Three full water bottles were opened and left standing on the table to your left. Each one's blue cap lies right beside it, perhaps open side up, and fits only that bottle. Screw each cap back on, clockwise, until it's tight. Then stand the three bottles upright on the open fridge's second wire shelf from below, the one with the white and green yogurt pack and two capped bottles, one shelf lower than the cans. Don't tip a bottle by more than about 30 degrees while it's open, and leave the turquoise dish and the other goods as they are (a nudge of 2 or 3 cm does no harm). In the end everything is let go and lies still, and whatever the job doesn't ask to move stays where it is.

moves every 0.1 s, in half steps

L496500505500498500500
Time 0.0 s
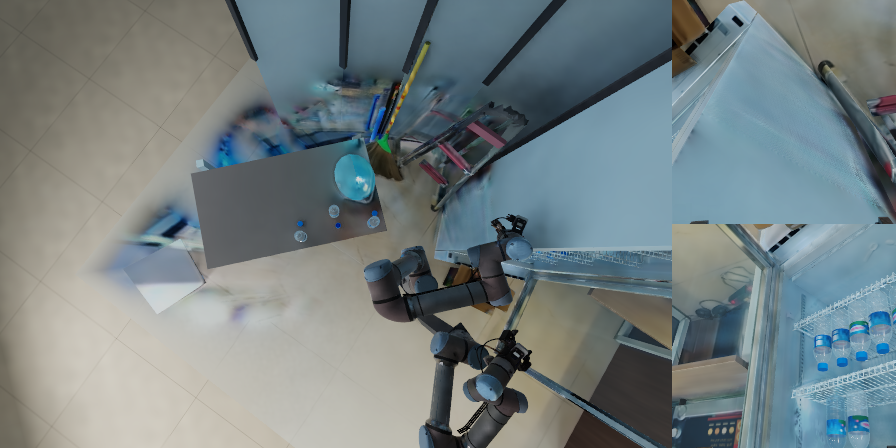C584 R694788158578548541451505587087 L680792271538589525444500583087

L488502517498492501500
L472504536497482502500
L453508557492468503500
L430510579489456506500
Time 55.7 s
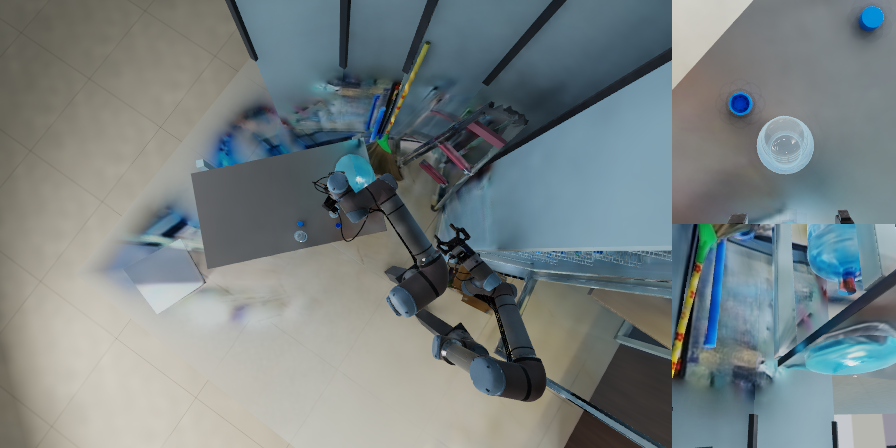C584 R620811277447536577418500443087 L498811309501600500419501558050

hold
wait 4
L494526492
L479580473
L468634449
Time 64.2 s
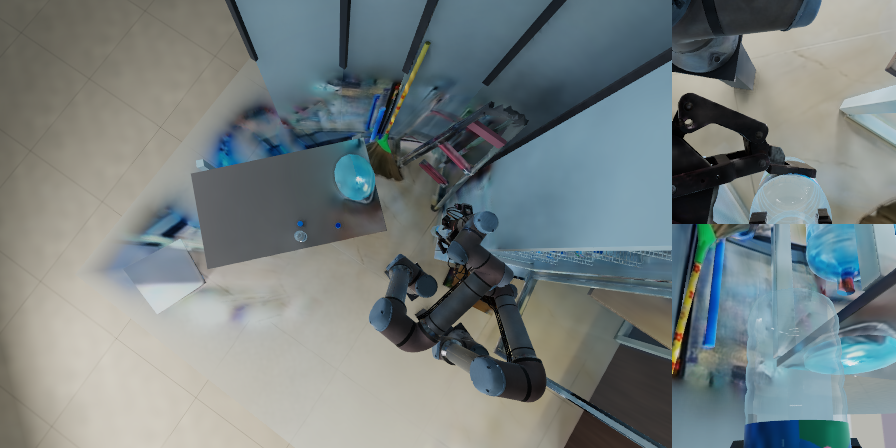C584 R620811276447536577418500443053 L622797273500600500429500571028

R503500500500500500460
hold
L500498500500500500522
L499496498500500500522
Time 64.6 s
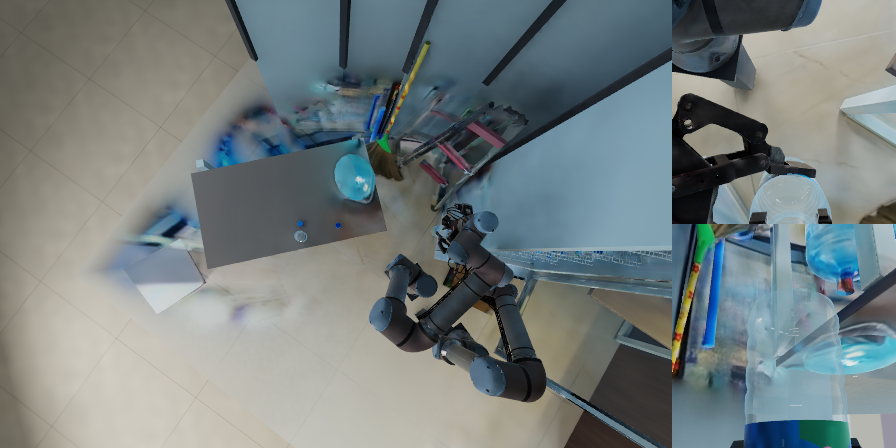C584 R620811276447536577418500443052 L622797273500600500429500571028

L499472498500500500522
L499446498500500500522
L480404503502500499519
L458372504
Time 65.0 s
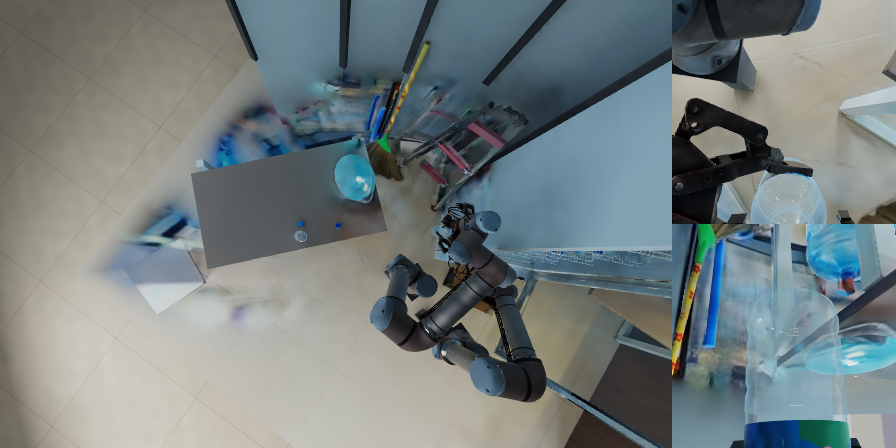C584 R620811276447536577418500443052 L621792273500600500429500571050

L458390504
L467420503
L478452501
L488476501
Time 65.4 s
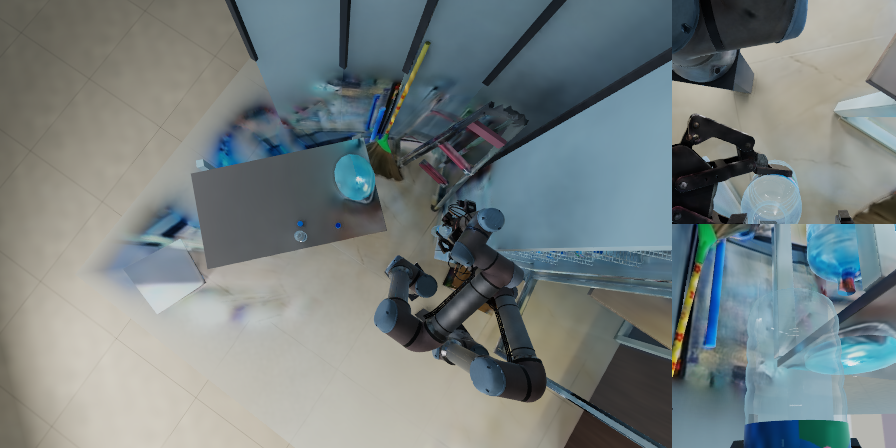C584 R620811276447536577418500443052 L617781274500600500429500571050

L496488501
L498492501
L498496501
hold
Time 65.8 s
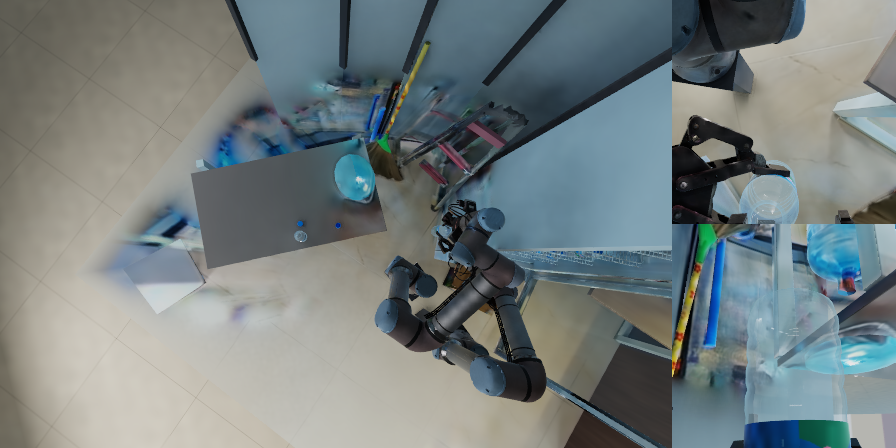C584 R620811276447536577418500443052 L616780274500600500429500571050

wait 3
L497508510500502503500
L484528538500504507500
L460558579502506516500
L425596623503510528500
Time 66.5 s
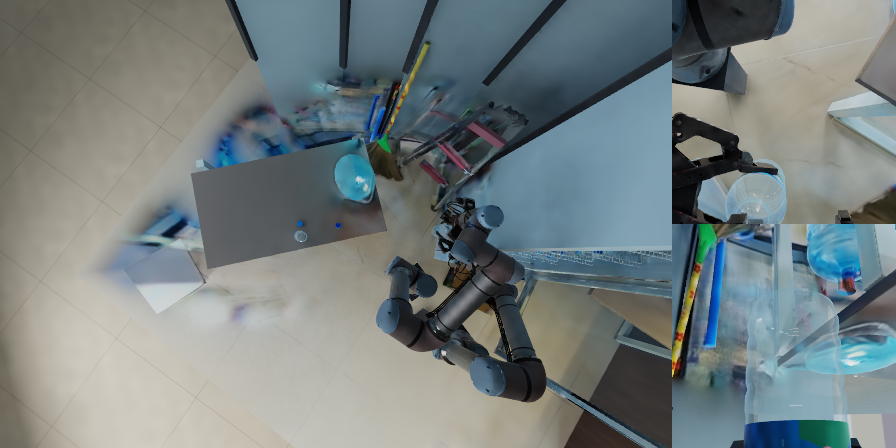C584 R620811276447536577418500443052 L614782278497600501431498572050

L380636660502514539500
L394616634500512533500
L350644643498514540500
L301672638490516546500
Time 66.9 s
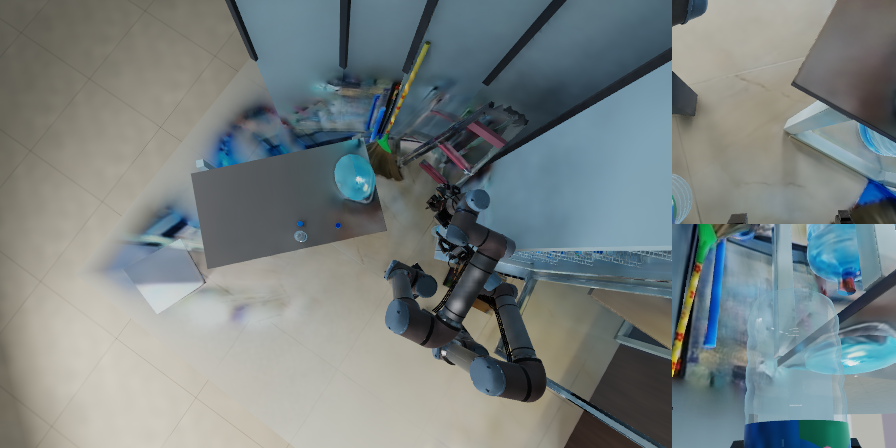C584 R620811276447536577418500443052 L601797296483598502436487575050

L330644607491514537500
L279672594482516546500
L331628559486512534500
L280656542476514541500
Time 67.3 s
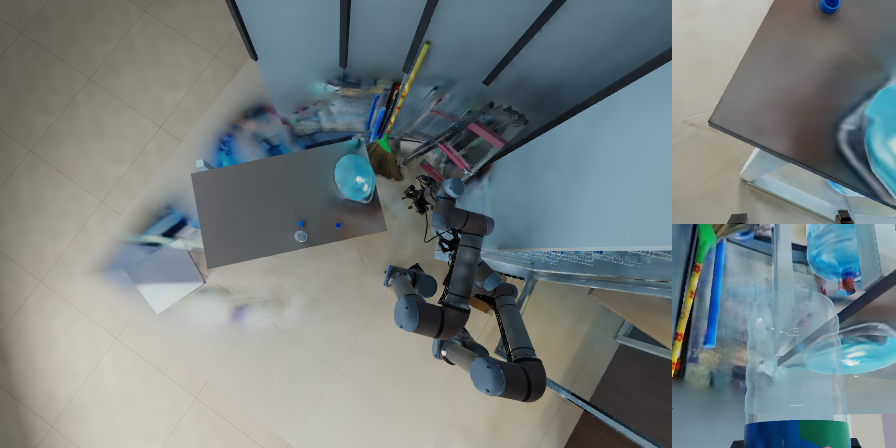C584 R620811276447536577418500443052 L578816308466594499443480580050

L331618523480510530500
L282648501471512535500
L330612492477510525500
L288638463466510531500
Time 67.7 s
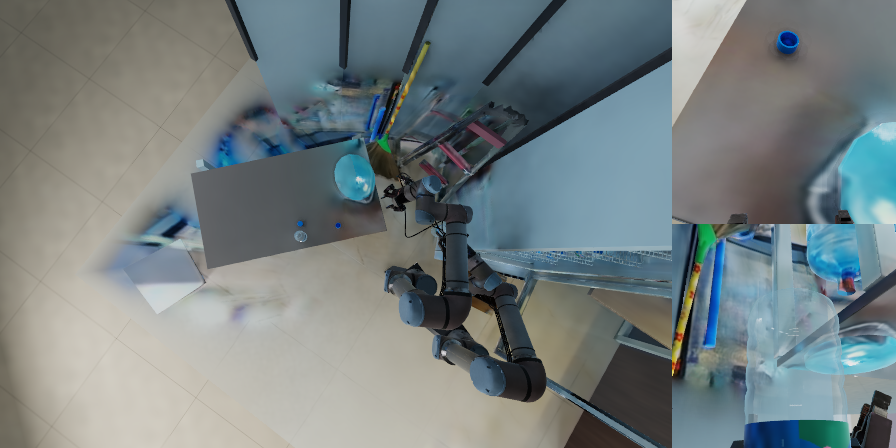C584 R620811276447536577418500443052 L555832310453588492450481584050

L265650430458512534500
L309622435465510527500
L302626410459510526500
L317616393459508522500
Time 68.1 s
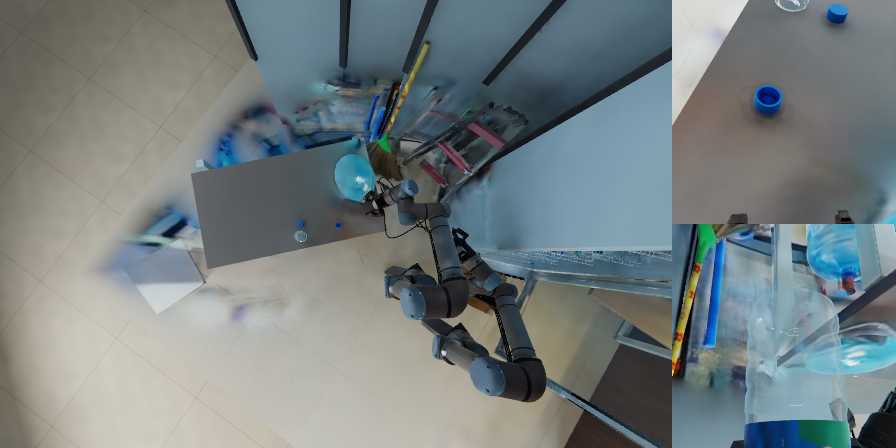C584 R620811276447536577418500443052 L530847303442580481456489589050

L334606388460506520500
L369584401467504516500
L412556429477502510500
L449534456485502507500
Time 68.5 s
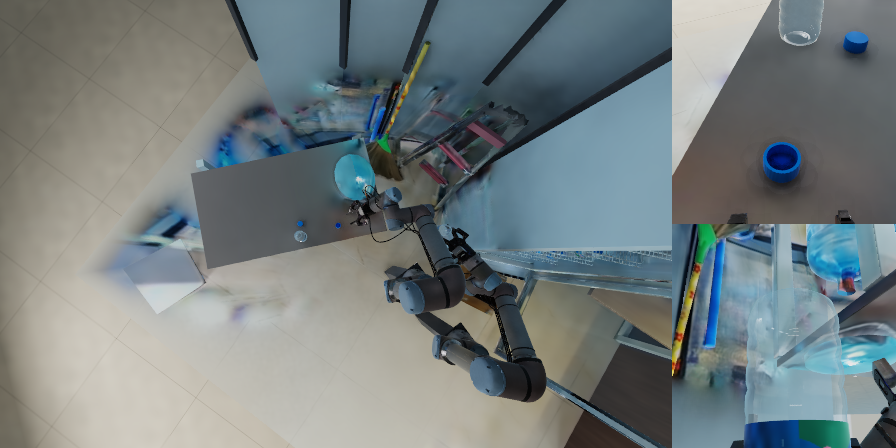C584 R620811276447536577418500443052 L513858292437572472458498591050

L473518475492500503500
L487510487
L495504494
L499502496
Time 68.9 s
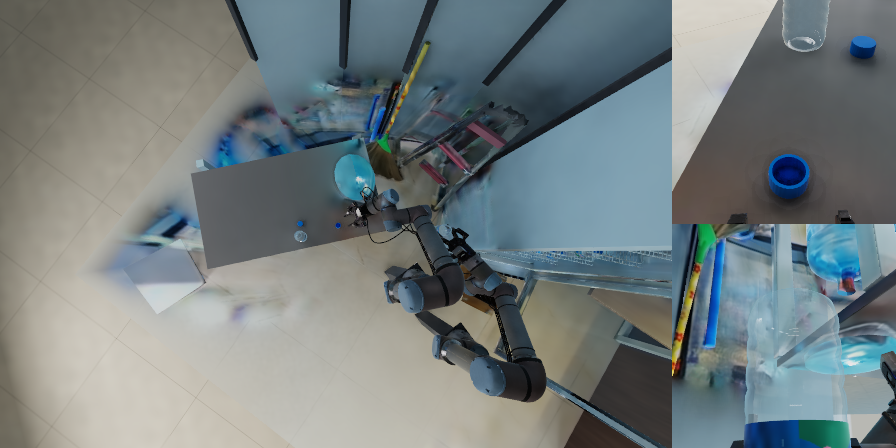C584 R620811276447536577418500443052 L510859290436571470458500591050

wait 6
L485506497
L448522482
L413536466
L404540457
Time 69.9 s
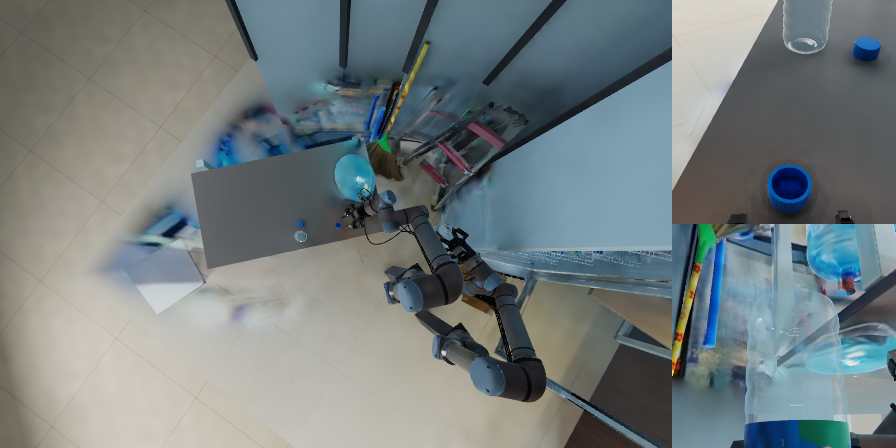C584 R620811276447536577418500443052 L506861288436571470458500591050

L422532464
L448520475
L471512485
L486506491
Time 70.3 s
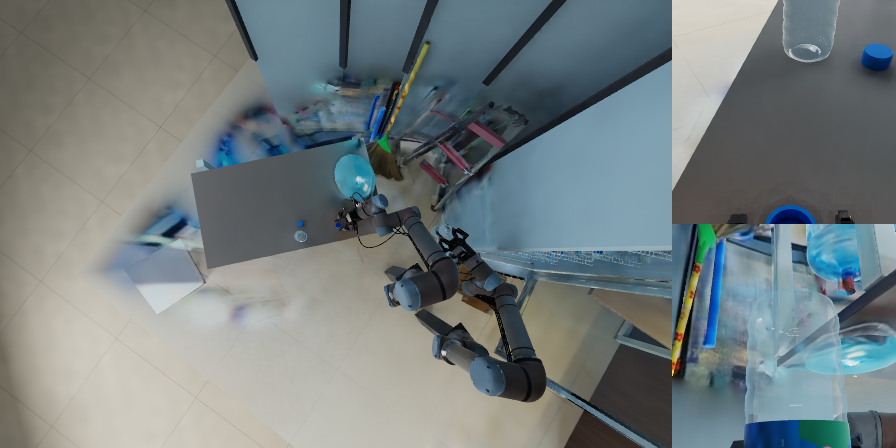C584 R620811276447536577418500443052 L498864284436571470458500591050

L494502495
L496502498
hold
hold
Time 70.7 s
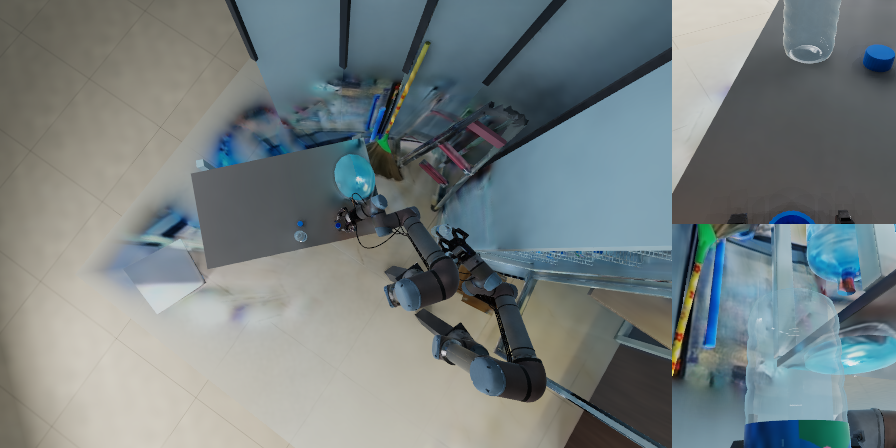C584 R620811276447536577418500443052 L498865284436571470458500591050

hold
hold
hold
L501498502500500500460
L501496502500500500460
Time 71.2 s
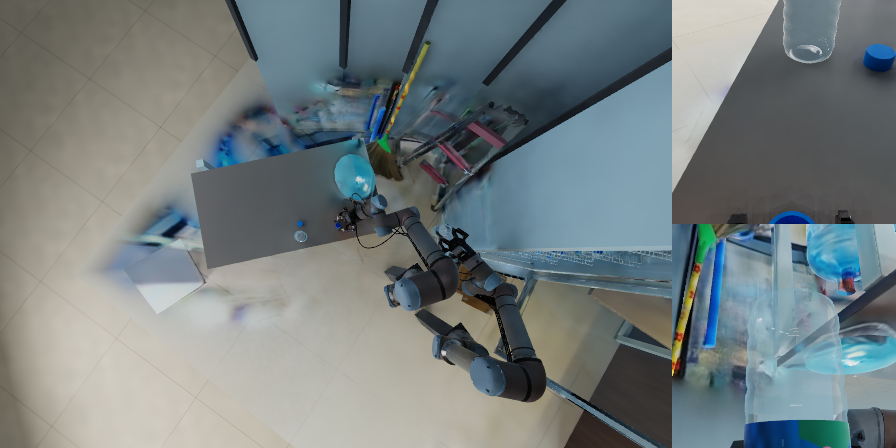C584 R620811276447536577418500443052 L498865284436571470458500591050

L501496502500500500460
L501496502
L501496502500500500462
L501498502500500500470
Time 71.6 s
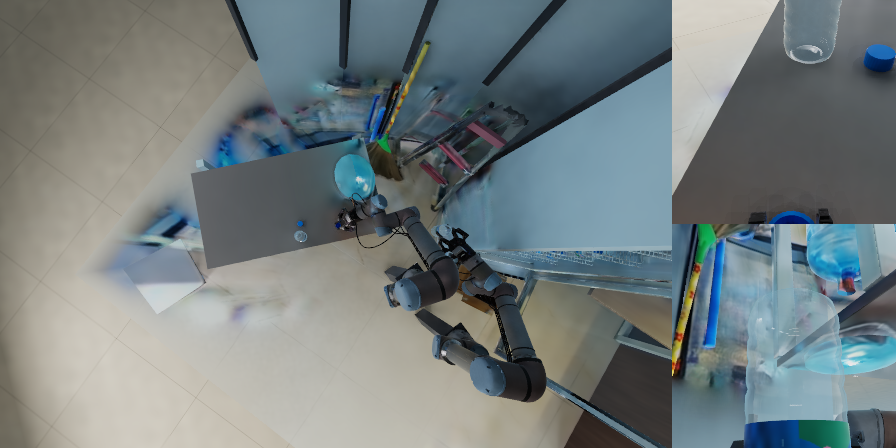C584 R620811276447536577418500443052 L498865284436571470458500591029

L501490502500500500470
L500482500500500500470
L506480501508498484490
L513480500515496471490
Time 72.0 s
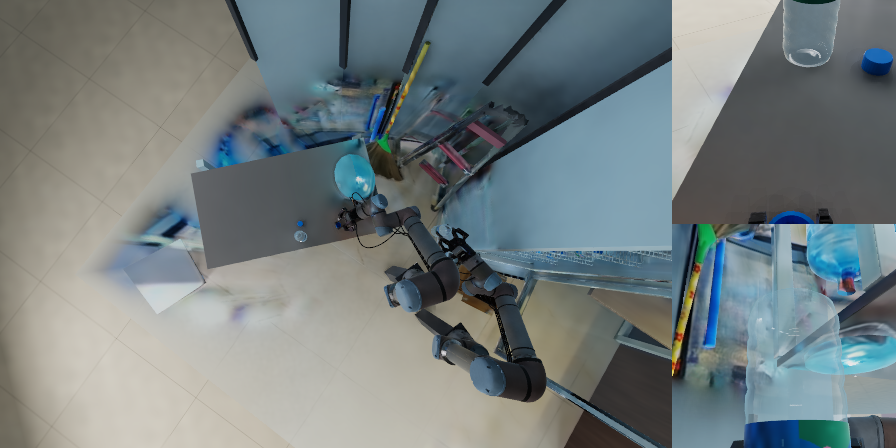C584 R620811276447536577418500443052 L498863284437572470458500591029

L517484499522492456490
L522488499525490448490
L523490497529490442490
L524492499531490441490
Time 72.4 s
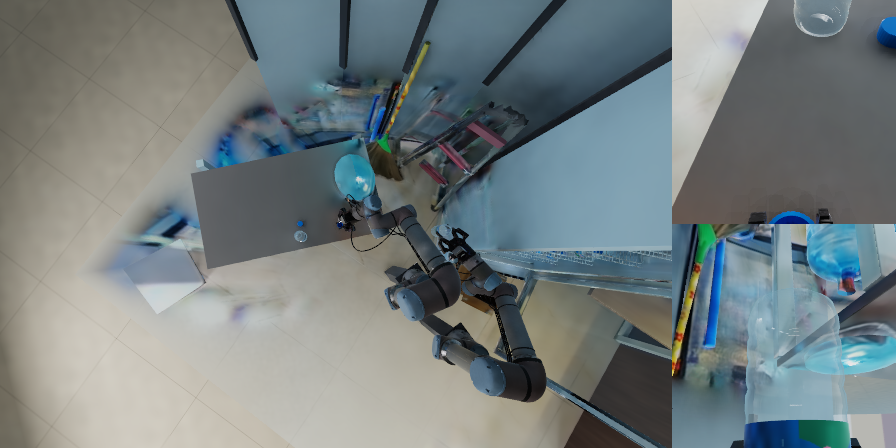C584 R620811276447536577418500443052 L500861284454586476454500589029

L524494499532490440490
L526496501533490442490
L526496501533490442490
L526496501533490442490
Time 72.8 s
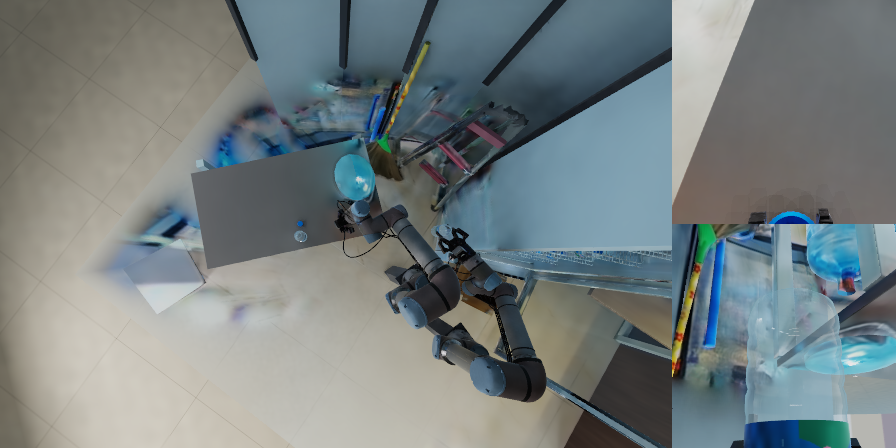C584 R620811276447536577418500443052 L504861284478597487450500587029

L524498502536488442490
L524500502536488442490
L524502502536488442490
L524504502536488442490
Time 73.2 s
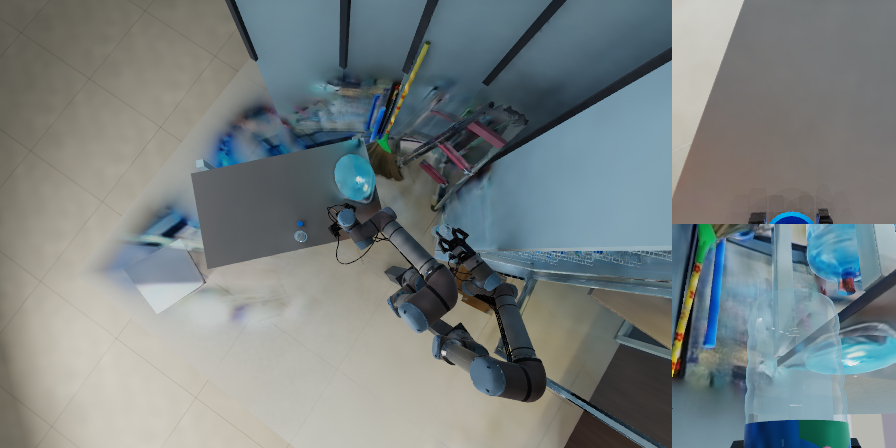C584 R620811276447536577418500443052 L507860284502600501446500584029

L524504502537490444490
L523506500537490444490
L523506500540488444490
L523506500540488444490
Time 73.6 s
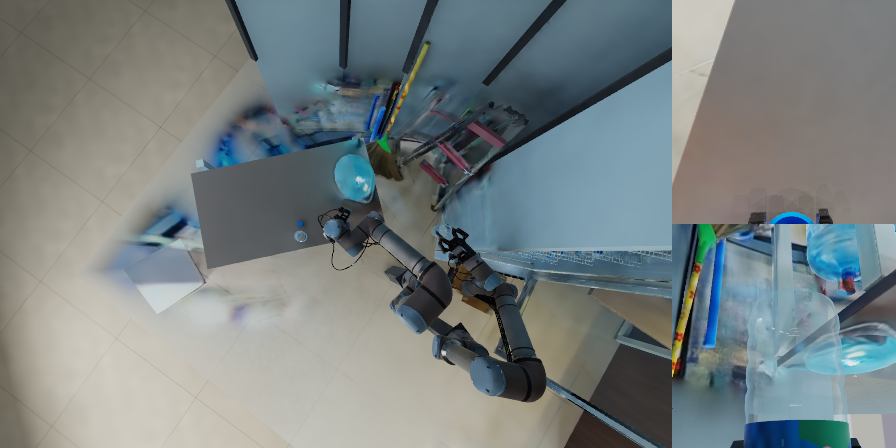C584 R620811276447536577418500443052 L510861284525595517443500582029

L523508500541488446490
L521508501541488446490
L521512501541488446490
L521514501543488447490
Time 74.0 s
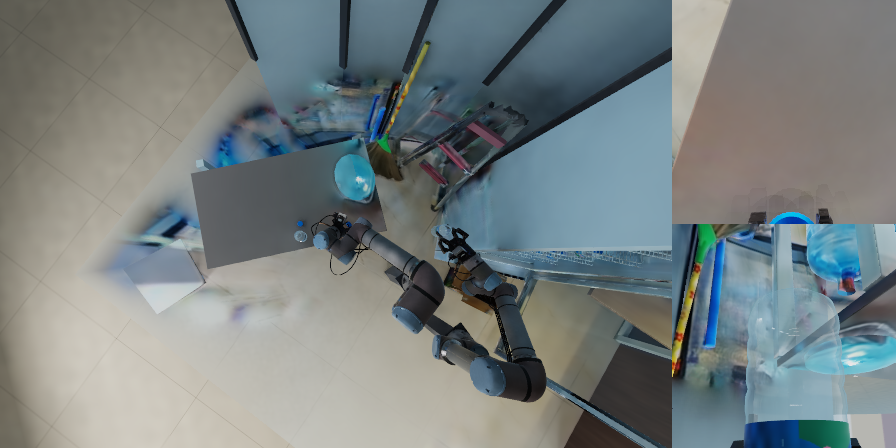C584 R620811276447536577418500443052 L513862285544583534439500579029

L516518501532490460490
L510522500524494472490
L504520499513496485490
L503518498507498492490
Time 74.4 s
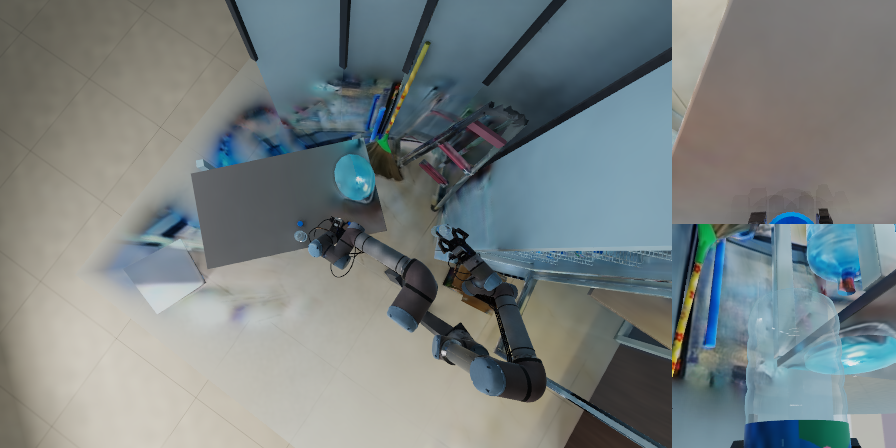C584 R620811276447536577418500443052 L514863285554572544436500577029

L502512496504498495521
L500508497500500497521
L500506497500500497521
L500504497500500500521
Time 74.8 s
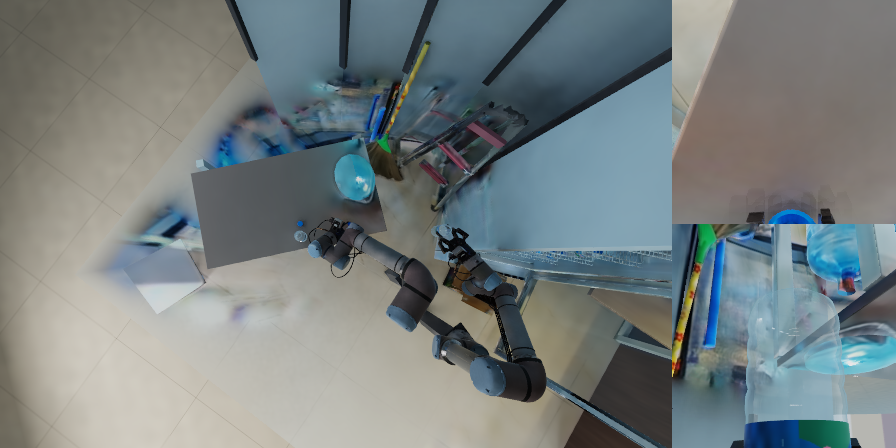C584 R620811276447536577418500443052 L515864285554571545436500577039

L500496497490500513519
L500488500479500526500
L500486500470500536500
L501486502464500545500
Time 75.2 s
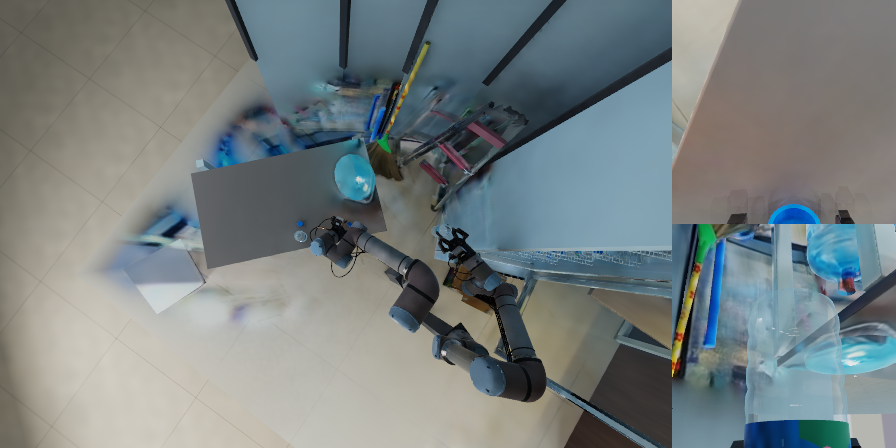C584 R620811276447536577418500443052 L515864285549578540436500577050

L501488502459500549500
L500488500459500552500
L500490500457500553500
L500490500457498553500
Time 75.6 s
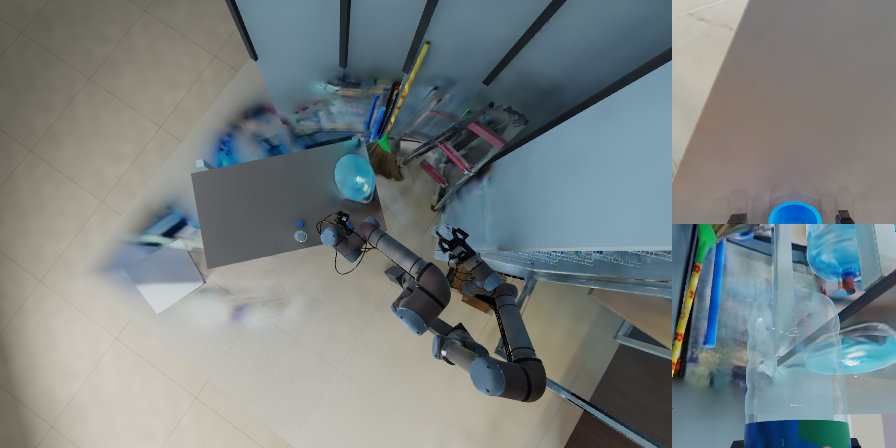C584 R620811276447536577418500443052 L515863285531592525437501577050

L498492501457498553500
L498492501459500554500
L498494501459500554500
L498494501459500554500
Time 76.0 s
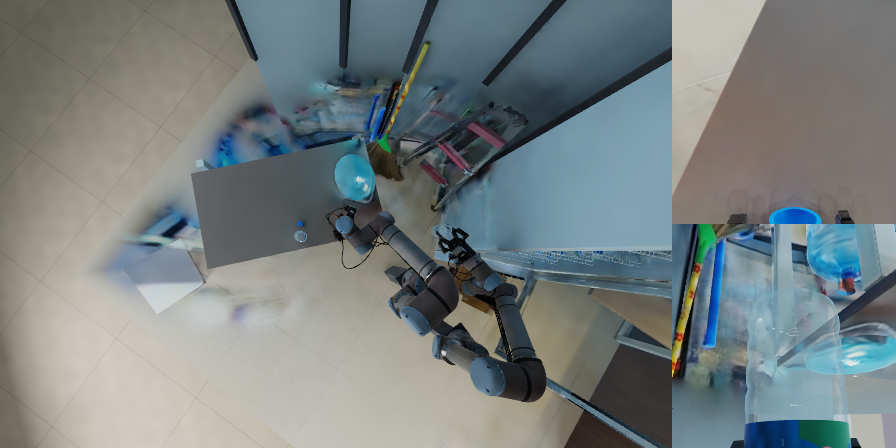C584 R620811276447536577418500443052 L515862285510599507436501577050

L498496501459500554500
L500496503457500553500
L501496502457500553500
L501498502457500553500
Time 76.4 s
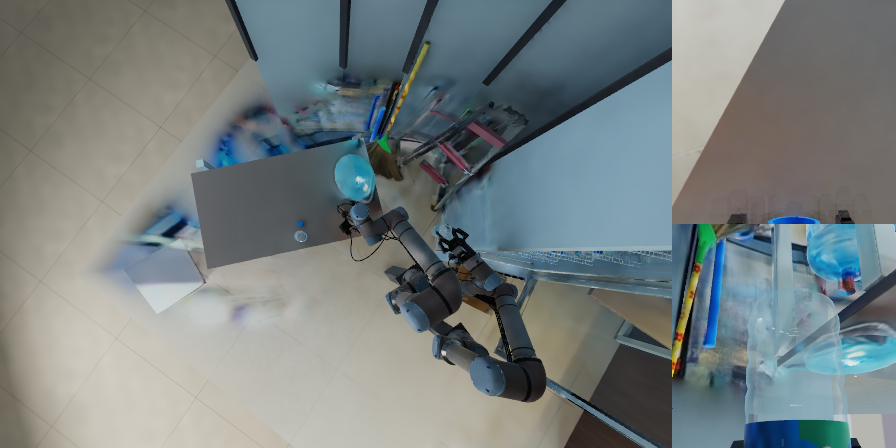C584 R620811276447536577418500443052 L515862285488599489436501577050

L501498502456500554500
L501498502457500556500
L501500502461502550500
L501502502462502546500
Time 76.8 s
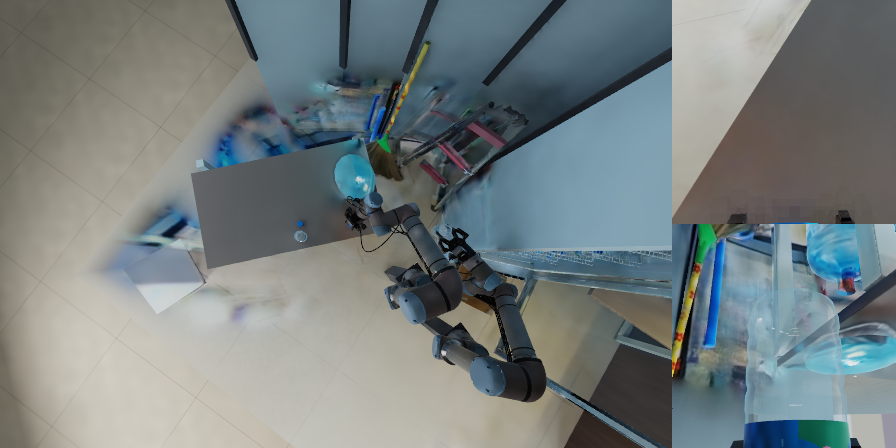C584 R620811276447536577418500443052 L515862285468590472436501577050

L500502503469502542500
L500504503472502536500
L500504503476500531500
L501504502478500527500
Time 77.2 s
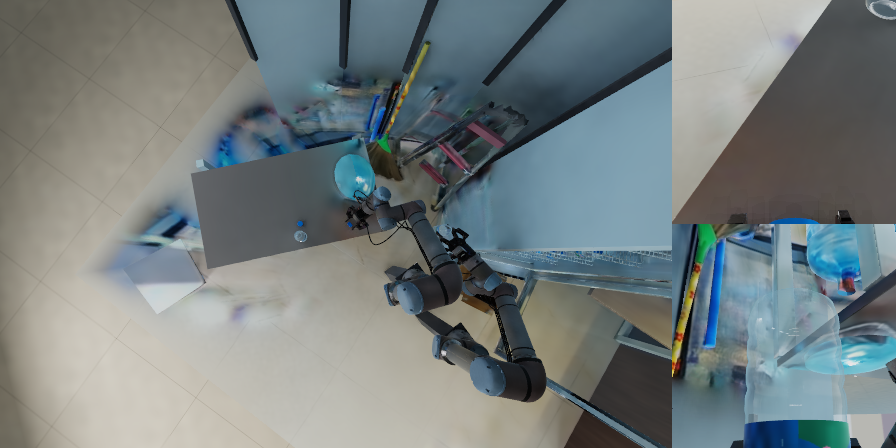C584 R620811276447536577418500443052 L515863285454580461436500577050

L501506502481500525500
L501504502483500523500
L500504503488500517500
L500504503493502510500
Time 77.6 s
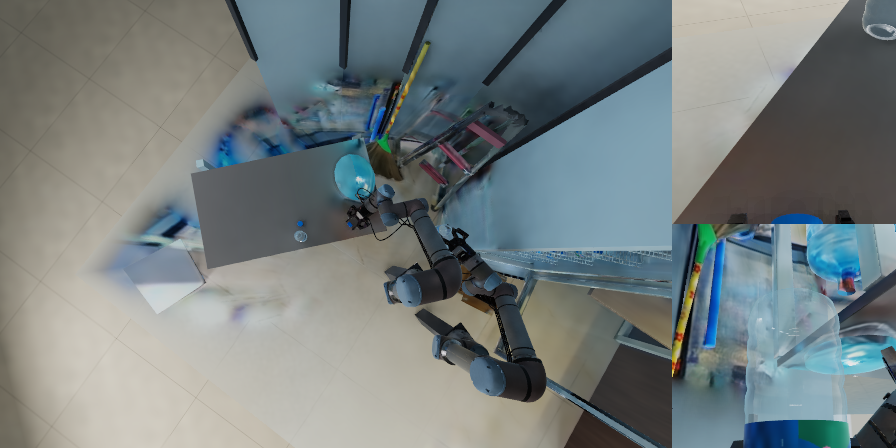C584 R620811276447536577418500443052 L515864284447572455436501577050

L500504503495502506500
L500504503
L500502503
hold
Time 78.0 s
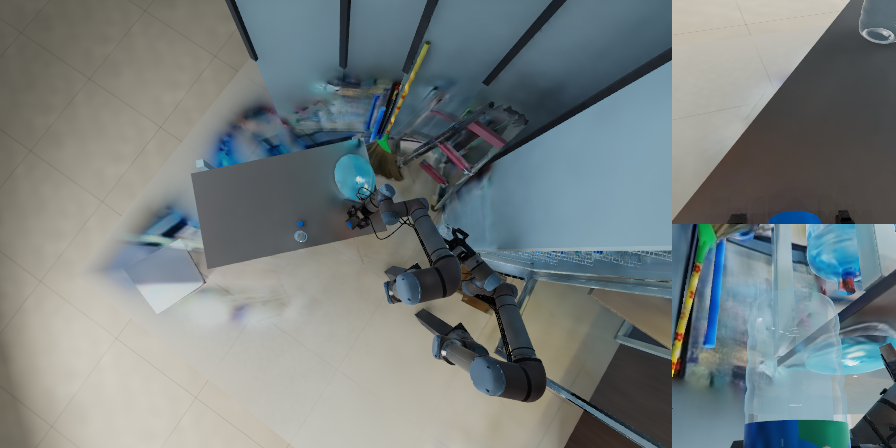C584 R620811276447536577418500443052 L515864285446571455436501577050

hold
hold
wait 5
L502500499502498499460
L503498500502498499460
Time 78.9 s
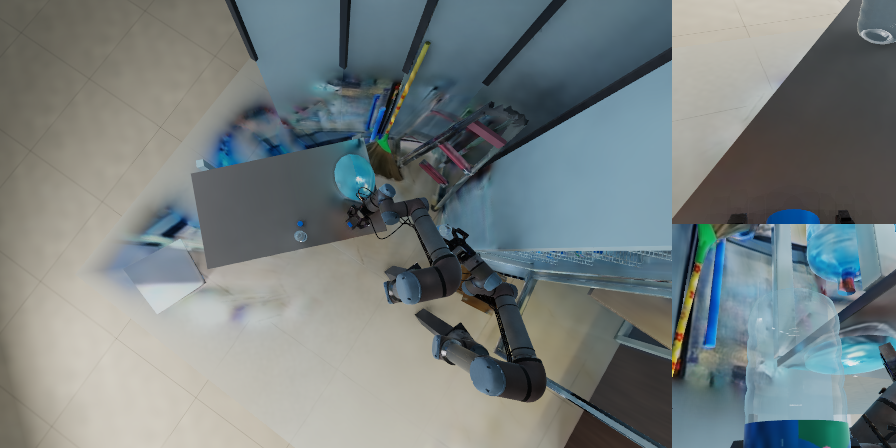C584 R620811276447536577418500443052 L515864285445570455436500577050

L503498500502500499460
hold
L500498500500500500461
L500498500500500500470
